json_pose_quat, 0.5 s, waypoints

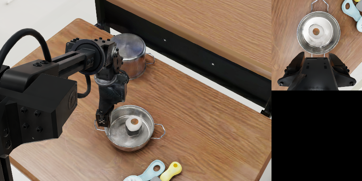R 298 117 66, -4 -2 -100, -88 -47 5, 51. Camera 24 -156 613, 50 37 -78, 60 -80 0
{"arm": {"position": [0.298, 0.117, 0.066], "rotation": [0.021, 0.858, -0.512, -0.013], "gripper": 0.051}}

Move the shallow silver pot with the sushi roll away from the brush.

{"arm": {"position": [0.285, 0.130, 0.059], "rotation": [0.007, 0.857, -0.515, -0.011], "gripper": 0.052}}
